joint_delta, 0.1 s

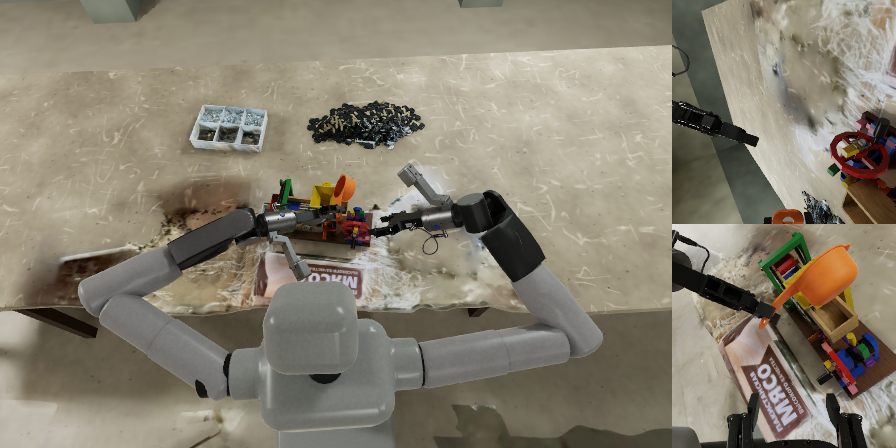R joints 131 83 -113 -115 111 62 21, 363 -153 236, 24 74 -63, 71 -58 -41, 63. L joints -110 55 105 -118 5 -12 -18, 408 -42 235, 35 -85 -40, 10 46 -88, 30. Camera -122 -22 1145, 48 -1 -88, -5 -100 -1

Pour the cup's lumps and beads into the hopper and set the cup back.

R500500500500500500500501 L558533513502524488605470
